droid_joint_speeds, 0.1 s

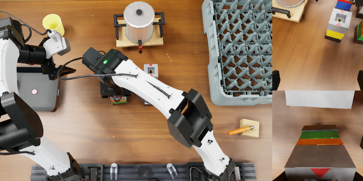R joints 51 130 117 -77 0 47, 277 93 105, -1 0 -100, 5 -100 0, 52. L joints 20 110 94 -74 44 92, 379 257 182, 22 -67 -71, -95 -31 0, 92. Camera 33 24 898, 30 0 -95, -1 -100 -1

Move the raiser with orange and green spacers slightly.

[0.00, 0.02, 0.02, -0.03, 0.00, -0.03, 0.55, 0.00, 0.00, 0.00, 0.00, 0.00, 0.00, 0.01]
